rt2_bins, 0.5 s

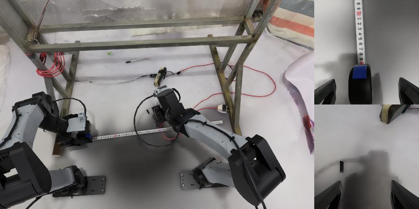R 294 -93 89, 63 23 -75, 36 -93 2, 59. L 185 240 85, -1 -43 -90, -100 -5 4, 74. Camera -86 -48 826, 47 -3 -88, -6 -100 0

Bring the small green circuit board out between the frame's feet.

0 121 103 143 122 141 125 99 128 128 128 128 128 128 62
